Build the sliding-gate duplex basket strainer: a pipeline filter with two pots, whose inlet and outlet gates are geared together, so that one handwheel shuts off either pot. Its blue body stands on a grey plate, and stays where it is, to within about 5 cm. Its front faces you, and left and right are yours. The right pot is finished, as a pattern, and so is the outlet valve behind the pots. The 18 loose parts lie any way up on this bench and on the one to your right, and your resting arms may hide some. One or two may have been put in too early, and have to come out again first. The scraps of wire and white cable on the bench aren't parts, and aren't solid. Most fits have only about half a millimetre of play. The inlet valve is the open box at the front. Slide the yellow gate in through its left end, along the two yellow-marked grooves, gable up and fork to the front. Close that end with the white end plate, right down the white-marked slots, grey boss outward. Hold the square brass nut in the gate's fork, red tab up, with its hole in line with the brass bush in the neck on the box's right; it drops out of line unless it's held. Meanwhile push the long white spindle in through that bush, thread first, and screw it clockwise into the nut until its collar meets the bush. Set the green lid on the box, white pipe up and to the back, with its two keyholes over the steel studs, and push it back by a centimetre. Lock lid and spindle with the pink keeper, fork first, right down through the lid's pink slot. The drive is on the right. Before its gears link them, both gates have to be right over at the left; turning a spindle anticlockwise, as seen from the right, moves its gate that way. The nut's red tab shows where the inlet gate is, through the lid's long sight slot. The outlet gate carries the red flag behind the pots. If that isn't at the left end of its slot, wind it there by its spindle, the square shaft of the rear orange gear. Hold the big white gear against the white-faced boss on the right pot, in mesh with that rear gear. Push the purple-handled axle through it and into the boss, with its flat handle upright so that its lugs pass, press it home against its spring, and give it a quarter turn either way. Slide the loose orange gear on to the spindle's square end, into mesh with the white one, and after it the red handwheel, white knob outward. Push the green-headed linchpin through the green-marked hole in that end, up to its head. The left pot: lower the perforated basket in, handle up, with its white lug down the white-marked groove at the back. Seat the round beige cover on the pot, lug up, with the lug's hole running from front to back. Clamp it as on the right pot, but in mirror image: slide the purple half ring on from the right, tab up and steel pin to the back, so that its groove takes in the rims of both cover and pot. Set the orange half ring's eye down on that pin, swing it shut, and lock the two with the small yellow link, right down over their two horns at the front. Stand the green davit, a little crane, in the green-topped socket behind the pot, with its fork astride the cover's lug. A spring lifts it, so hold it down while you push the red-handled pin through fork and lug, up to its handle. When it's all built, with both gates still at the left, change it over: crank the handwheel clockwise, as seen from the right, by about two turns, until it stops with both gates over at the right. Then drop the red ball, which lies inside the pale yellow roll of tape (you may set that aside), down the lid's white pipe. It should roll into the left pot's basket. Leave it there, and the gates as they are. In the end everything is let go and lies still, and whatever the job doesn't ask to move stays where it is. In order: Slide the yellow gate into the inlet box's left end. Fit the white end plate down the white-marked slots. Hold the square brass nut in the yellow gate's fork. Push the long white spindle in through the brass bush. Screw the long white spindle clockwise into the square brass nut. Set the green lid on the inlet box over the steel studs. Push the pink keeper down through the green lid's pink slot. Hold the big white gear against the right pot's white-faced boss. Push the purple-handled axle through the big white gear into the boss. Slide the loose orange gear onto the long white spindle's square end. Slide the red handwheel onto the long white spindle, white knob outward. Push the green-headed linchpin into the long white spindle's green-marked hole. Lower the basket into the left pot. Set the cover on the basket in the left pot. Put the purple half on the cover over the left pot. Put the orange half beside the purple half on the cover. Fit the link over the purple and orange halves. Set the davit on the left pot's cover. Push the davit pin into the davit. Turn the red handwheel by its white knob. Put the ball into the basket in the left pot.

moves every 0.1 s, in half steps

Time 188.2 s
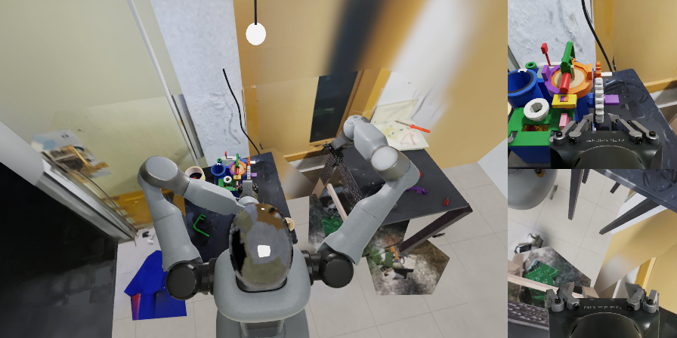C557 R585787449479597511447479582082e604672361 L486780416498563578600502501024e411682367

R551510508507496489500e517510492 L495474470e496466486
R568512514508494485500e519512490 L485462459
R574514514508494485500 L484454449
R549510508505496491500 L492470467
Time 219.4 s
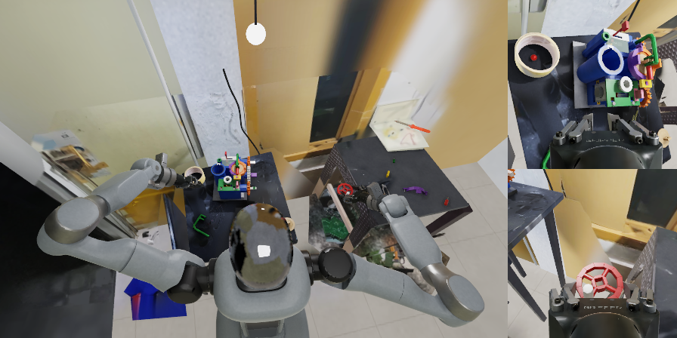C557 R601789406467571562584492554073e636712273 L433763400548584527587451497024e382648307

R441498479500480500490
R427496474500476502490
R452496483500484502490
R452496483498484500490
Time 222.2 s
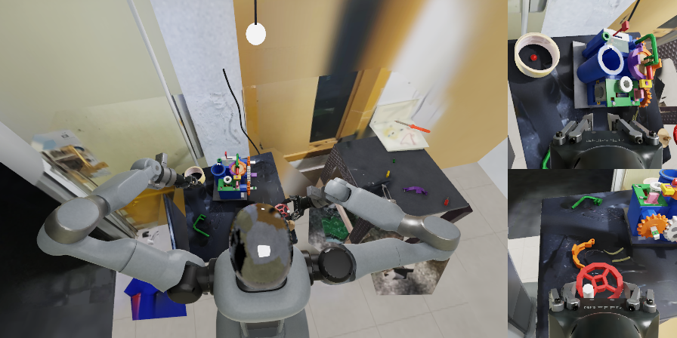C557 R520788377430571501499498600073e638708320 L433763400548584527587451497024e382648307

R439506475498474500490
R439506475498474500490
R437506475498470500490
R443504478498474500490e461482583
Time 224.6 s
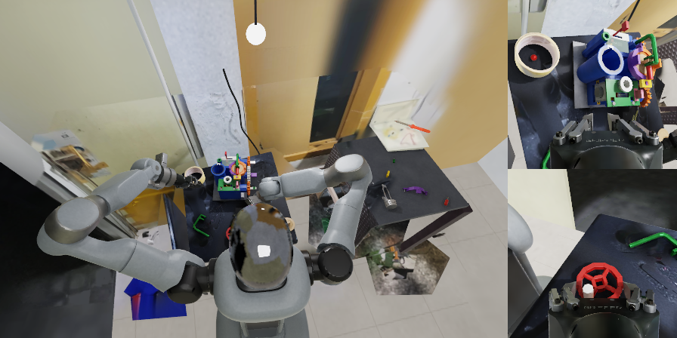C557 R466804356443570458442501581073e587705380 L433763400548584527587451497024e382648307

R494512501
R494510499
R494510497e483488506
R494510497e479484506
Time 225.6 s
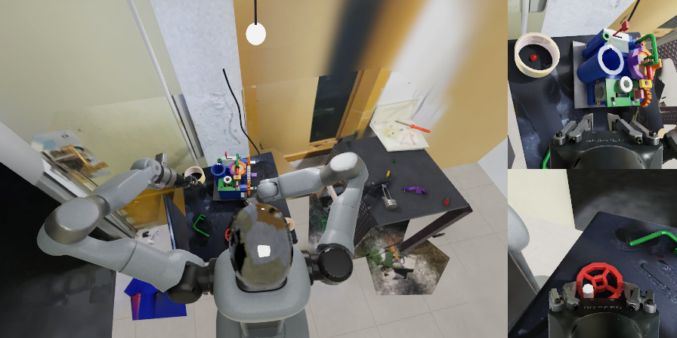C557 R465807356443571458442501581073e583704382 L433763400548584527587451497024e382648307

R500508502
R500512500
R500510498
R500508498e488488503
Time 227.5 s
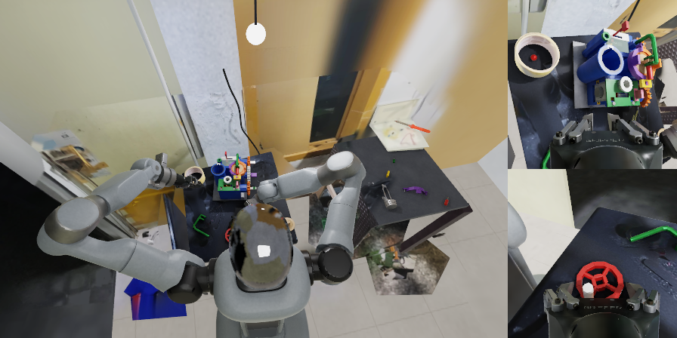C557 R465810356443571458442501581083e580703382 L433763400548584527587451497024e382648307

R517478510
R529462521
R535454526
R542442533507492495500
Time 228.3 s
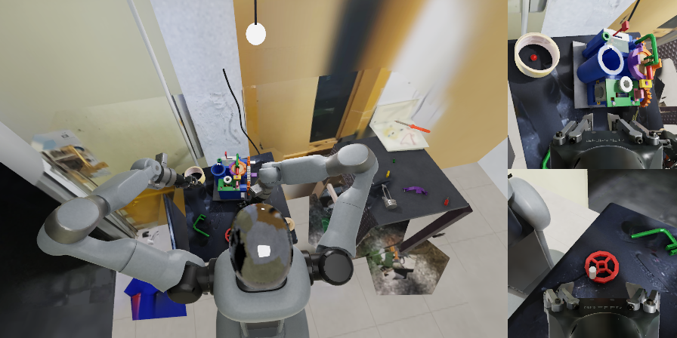C557 R477794365458582460429498571083e582684378 L433763400548584527587451497024e382648307

R485490494520476486500
R476500483518474486500
R474506481517476486500
R481504488511486491500
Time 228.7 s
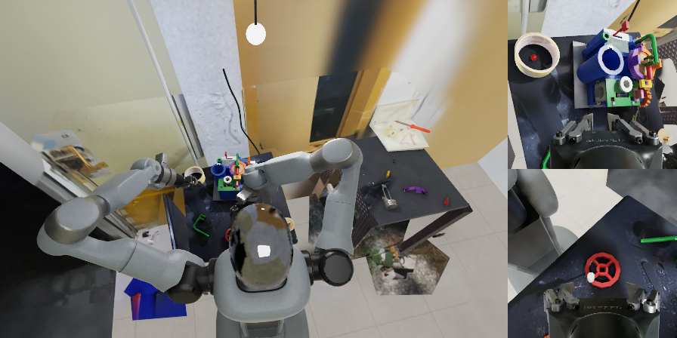C557 R473794362472590465418497558083e569678380 L433763400548584527587451497024e382648307

R485506494509490493500
R485508496511488491500e471514509
R485506490509488493500e475522511
R483502488504492496500
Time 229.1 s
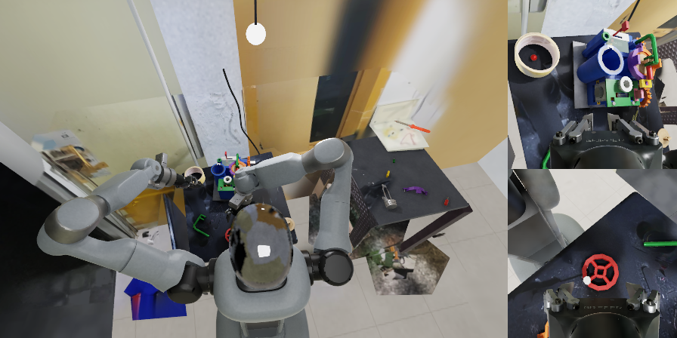C557 R470796361480593470414498551083e563680381 L433763400548584527587451497024e382648307

R491504493504494496500
R491504495507492495500e481514506
R492504497509488493500e479518508
R489502489507486493500
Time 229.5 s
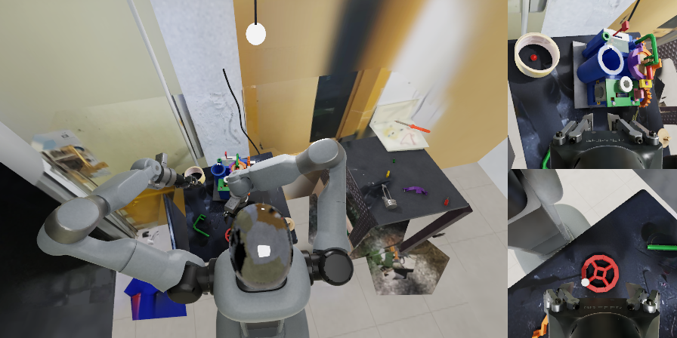C557 R468797360486595473411499545083e558681382 L433763400548584527587451497024e382648307

R489502493509490493500
R496500498506494495500
Re502514504
R500498504e509516505
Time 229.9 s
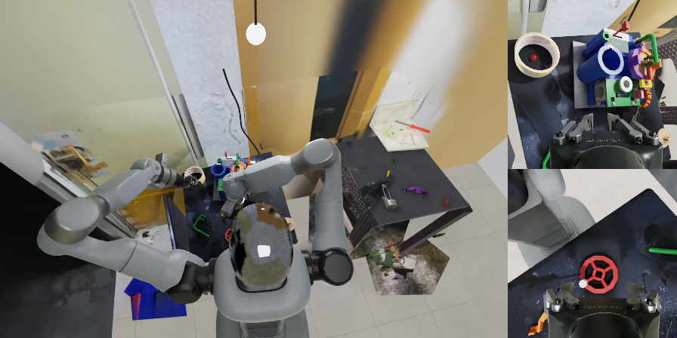C557 R467797360489597476409500541083e554682383 L433763400548584527587451497024e382648307

hold
hold
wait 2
R499526494
R497554488500498498500
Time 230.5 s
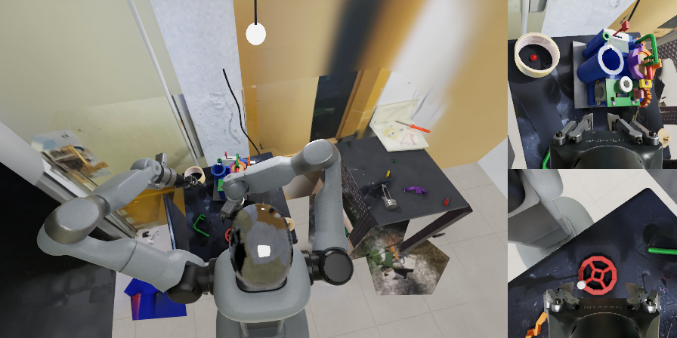C557 R467798360489596476409500542083e554683383 L433763400548584527587451497024e382648307

R498560482
R496546486e500566514
R497530492e514564513
R495518489
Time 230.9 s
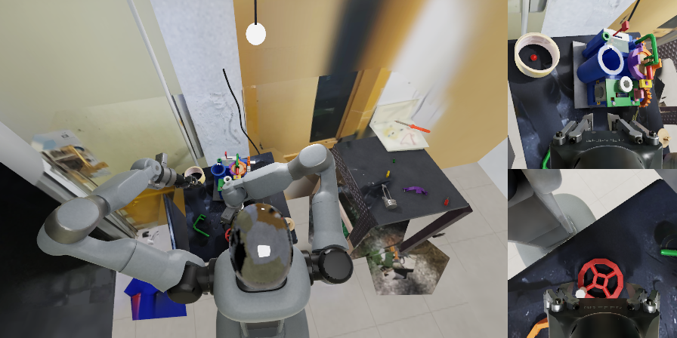C557 R466809357491597476409501540083e553695386 L433763400548584527587451497024e382648307

R495510494
R498508498e510528503
R500506498e513532505
R498502496
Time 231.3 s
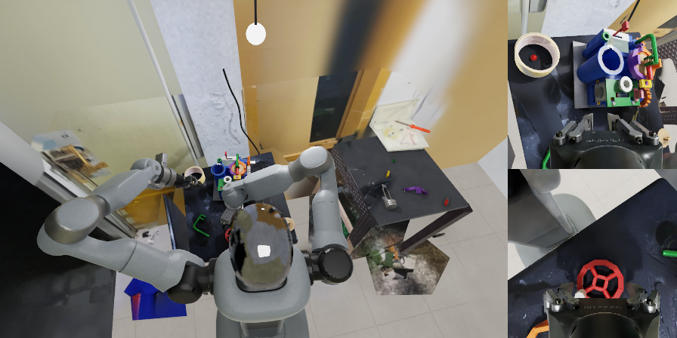C557 R466810357490597476409501540083e554699387 L433763400548584527587451497024e382648307

R498500498498502500474
R500500500500500500474
R502500500500500500482
R502500500500500500486
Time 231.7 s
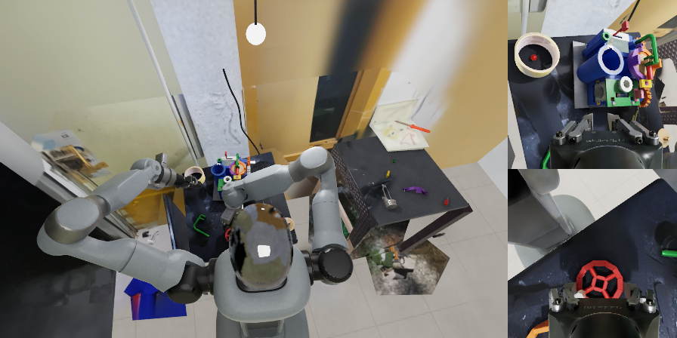C557 R466810357490596475409501541073e554700387 L433763400548584527587451497024e382648307

R500500500500500500486
R500500500500500500486
R500490498
R500482498
R500444500
R502412502e524464495
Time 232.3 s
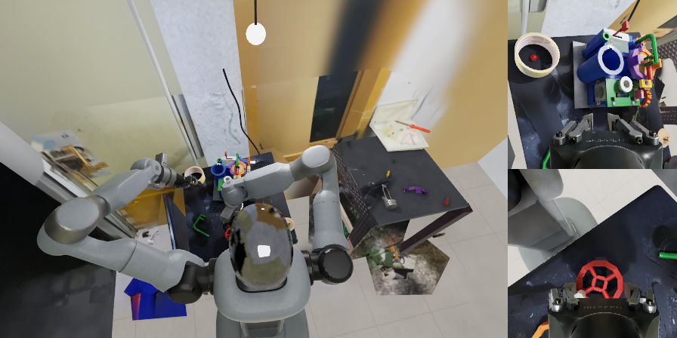C557 R466803356491596475409502541073e555697386 L433763400548584527587451497024e382648307

R496436504e518478496
R496480500
hold
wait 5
R505496507505494507490
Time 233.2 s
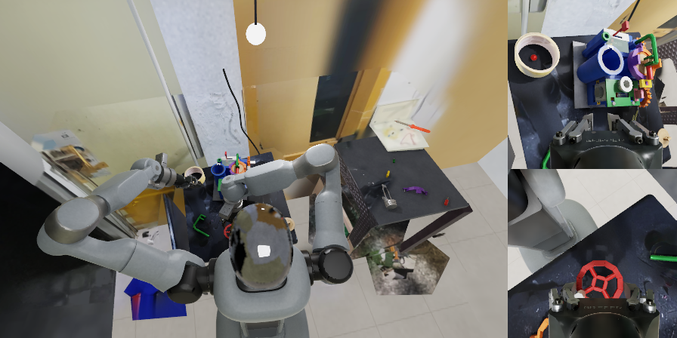C557 R466797357489596476408500540073e559695386 L433763400548584527587451497024e382648307

R508490513510490515490
R514482518512488521490
R518476520515484526490
R523472522517482528490e592500481
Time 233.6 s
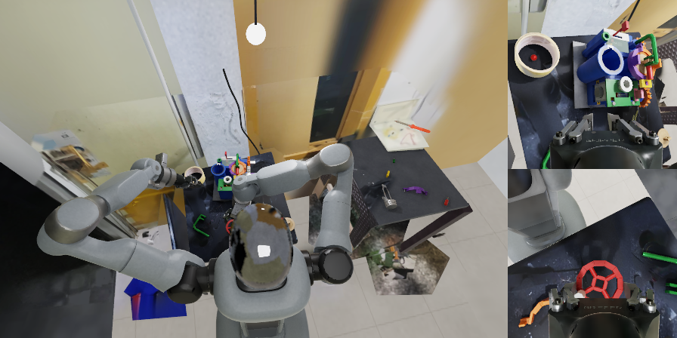C557 R468794362476596485406481529073e571693383 L433763400548584527587451497024e382648307

R527472521517482526490e594502475
R524472519515484528490
R527472523515484528490
R533472524515484526490
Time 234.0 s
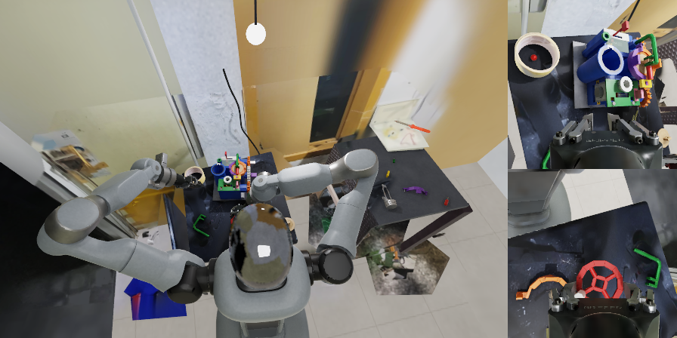C557 R473788367458590492410459513073e591693376 L433763400548584527587451497024e382648307

R533472526515484526490
R533472526515484526490
R533474528515484528490
R534476530515484528490
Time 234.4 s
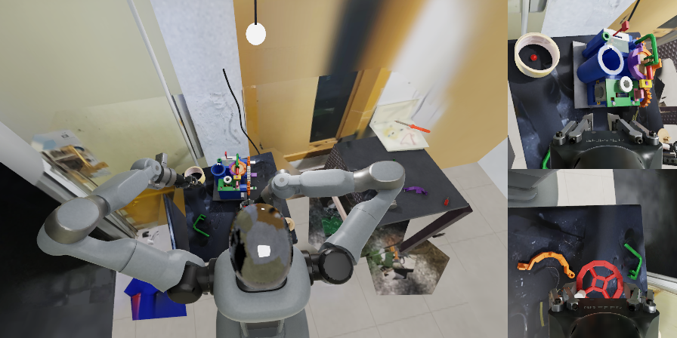C557 R479782373441581497420441494073e609696365 L433763400548584527587451497024e382648307

R536482532515486526490
R534484534515486526490
R532486535515484526490
R533490541515486526490
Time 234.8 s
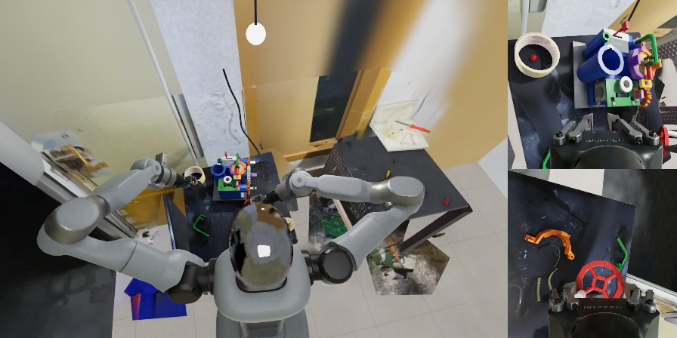C557 R485777380426568497435428475073e622702352 L433763400548584527587451497024e382648307

R533492542513486529490
R531496545513486529490
R530502549515486526490e512508483
R528508551515486526490e500500500
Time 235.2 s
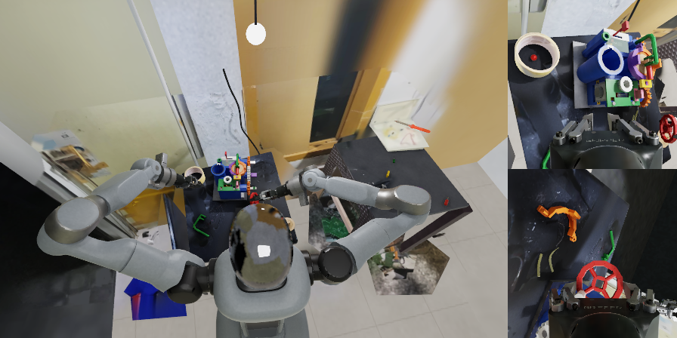C557 R490776388414551494456420458073e627707346 L433763400548584527587451497024e382648307

R528514553515486524490
R525522556515486524490
R521528556515486526490
R517532556513486525490e458508555
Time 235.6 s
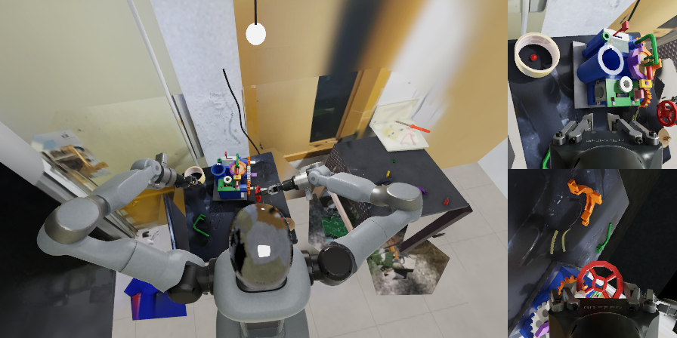C557 R494778397406533488479420445073e623710351 L433763400548584527587451497024e382648307

R512534551510490521490e453500562
R511534541510492513490
R508528531507494509490
R505524526507494507490
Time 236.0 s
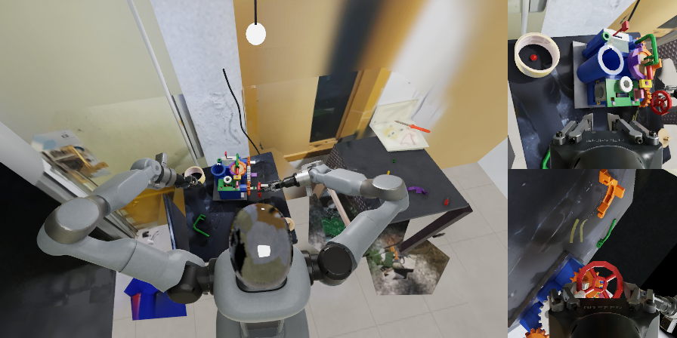C557 R495783404404524483491422438073e616712360 L433763400548584527587451497024e382648307

R503520522505496507490e464498534
R500516518503498508490e464490534
R503516512504496504490
R503510512
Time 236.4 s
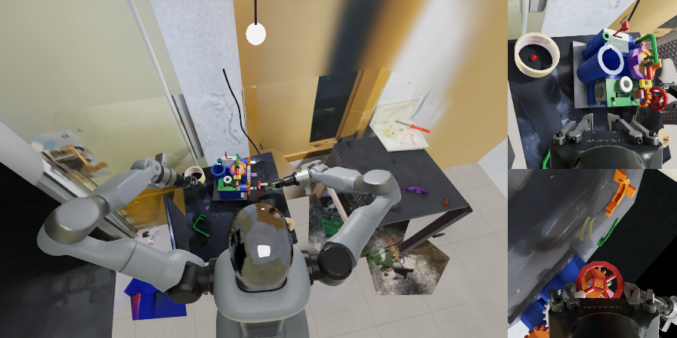C557 R495785407404520482496424436073e610712365 L433763400548584527587451497024e382648307

R501510512502498504490
R499510510503496506490e472496523
R499510510e469492526
R503510508502498500490
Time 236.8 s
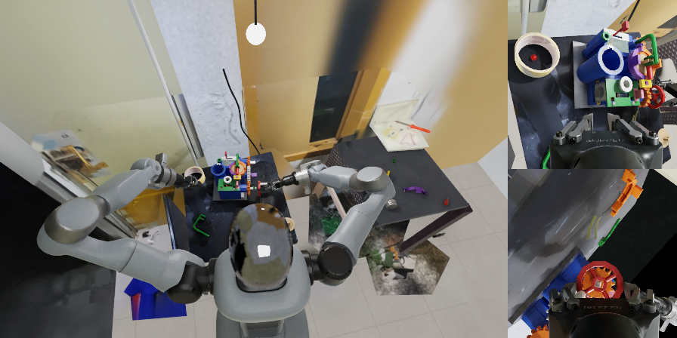C557 R495787409404518480500425434073e606712369 L433763400548584527587451497024e382648307

R503502506
hold
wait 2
R498502498
R494500499
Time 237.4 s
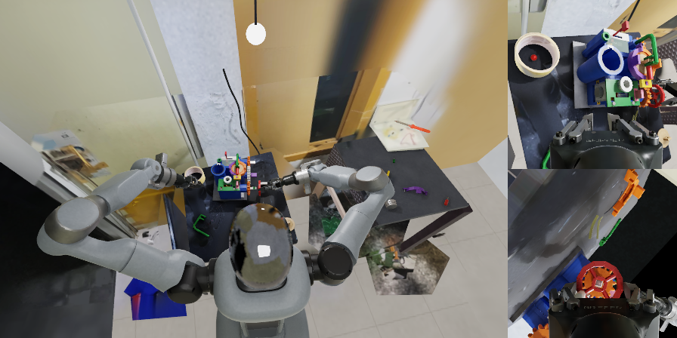C557 R495788409404518480500425434073e605712370 L433763400548584527587451497024e382648307

R490500501
R488500501e483484514
R488500499e480482514
R494500497
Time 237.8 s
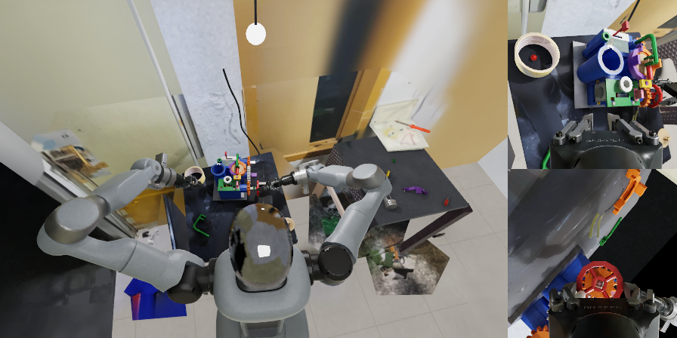C557 R493788409404518480500425434073e603710371 L433763400548584527587451497024e382648307

R492498499
R490498501
R488498501
R490498501e483486512
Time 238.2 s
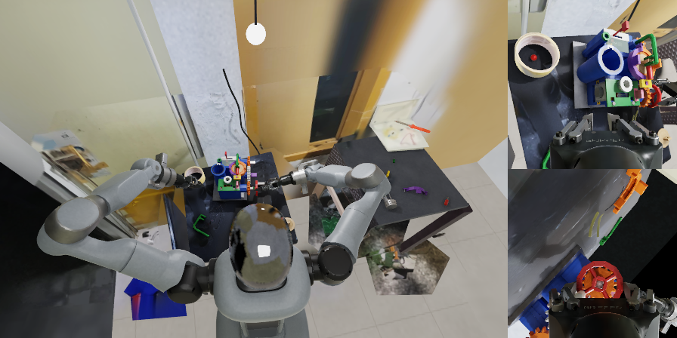C557 R492788409404518480500425434073e601710372 L433763400548584527587451497024e382648307

R490498499e481484512
R490500499
R488500499
R490500501
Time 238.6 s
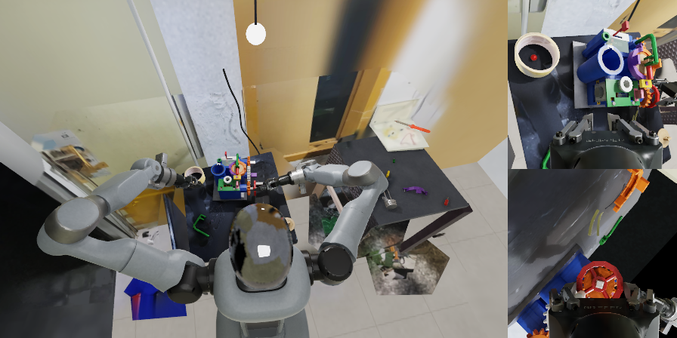C557 R490788409404518480500425434073e599708374 L433763400548584527587451497024e382648307

R490498501
R490498501
R488498499e483488510
R490498499e483486510
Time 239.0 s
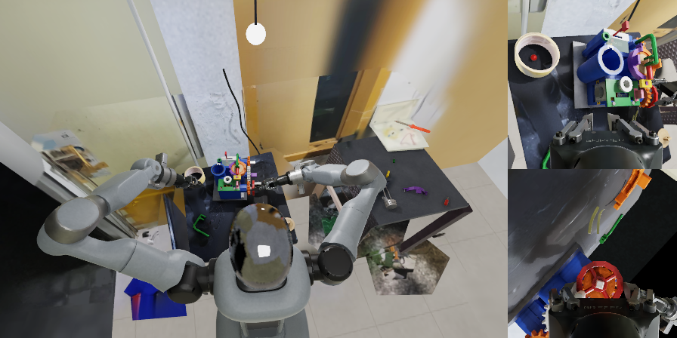C557 R488788409404517480500425434073e597708375 L433763400548584527587451497024e382648307

R492500499
R494498501
R492498501
R492500501
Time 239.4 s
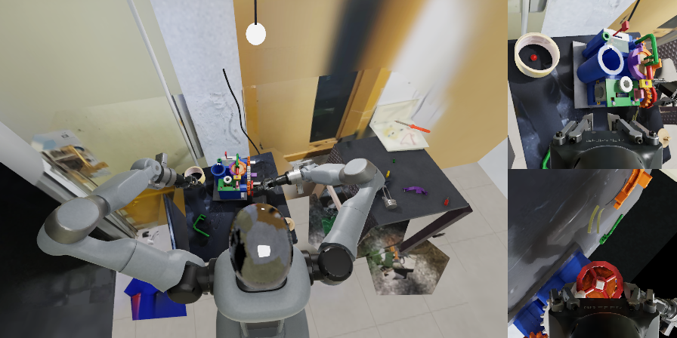C557 R486788409404518480500425434073e596707376 L433763400548584527587451497024e382648307

R494498501
Re493492505
Re493492505
hold
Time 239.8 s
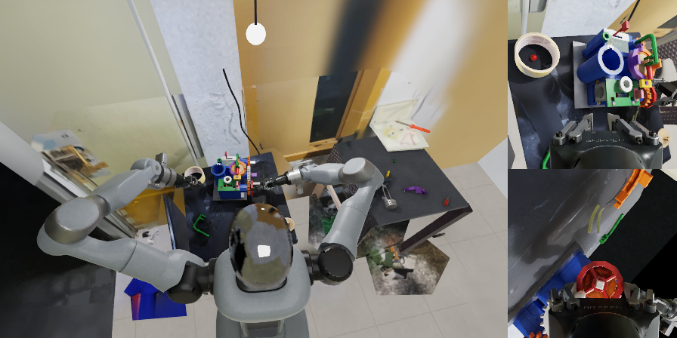C557 R486788409404518480500425434073e595706376 L433763400548584527587451497024e382648307

hold
hold
hold
R498498500500500500514
R498498500500500500511
